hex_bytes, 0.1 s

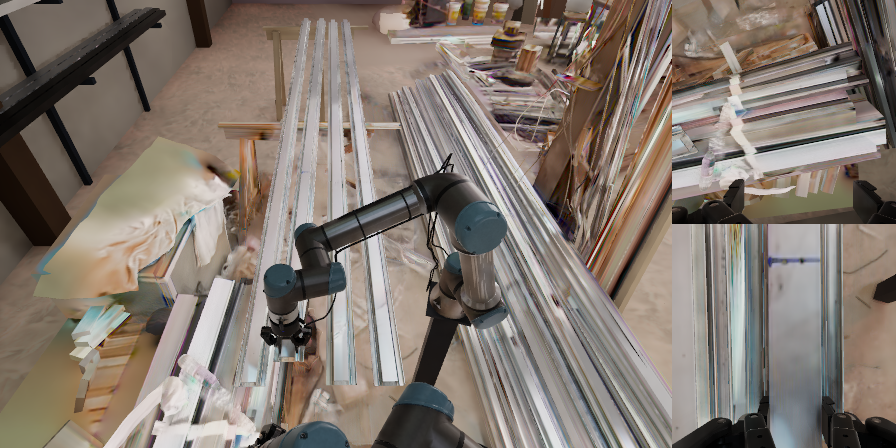R -128 986 572, 0 100 0, 100 0 0, 42. L -154 745 189, -45 88 15, -30 1 -95, 88. Camera 1920, 0 67 75, 100 -1 0

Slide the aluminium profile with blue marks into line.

7EE8017FF800800800FC1800800800800800800000
